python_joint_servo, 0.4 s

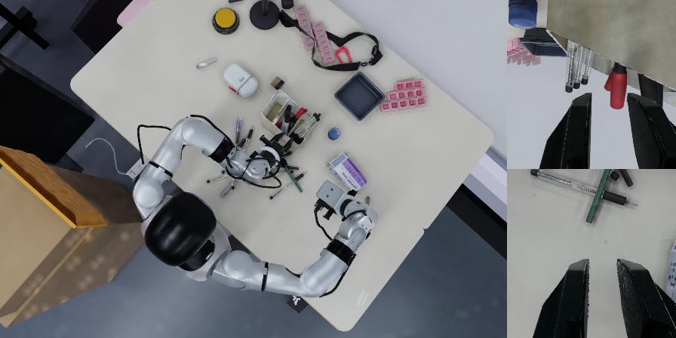R joints -76 -76 69 28 36 -3 86, 295 -208 133, -4 53 -85, 100 7 -1, 16. L joints -93 25 -94 -5 60 16 -76, 361 -23 122, 83 -1 -56, -1 100 -2, 21. Camera 138 -98 1328, 8 8 -99, 63 -77 -1
right.servo_j([-1.326, -1.319, 1.199, 0.482, 0.635, -0.045, 1.495])
right.gripper.move(0.016)
left.servo_j([-1.628, 0.443, -1.646, -0.093, 1.047, 0.273, -1.324])
left.gripper.move(0.021)

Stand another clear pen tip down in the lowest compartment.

left.servo_j([-1.642, 0.609, -1.521, -0.217, 0.684, 0.048, -1.302])
left.gripper.move(0.022)
